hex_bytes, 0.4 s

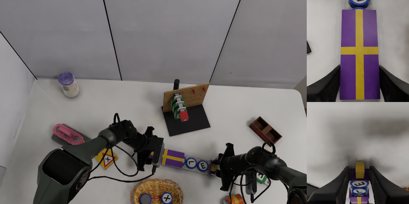R 222 920 202, -37 92 10, -24 1 -97, 33. L 2 922 254, 49 87 -11, -22 0 -97, 58. Camera 942, -1 89 46, 100 1 0

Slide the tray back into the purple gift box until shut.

7B67DB8157EE85B7E4CB5800800800808804803D4D
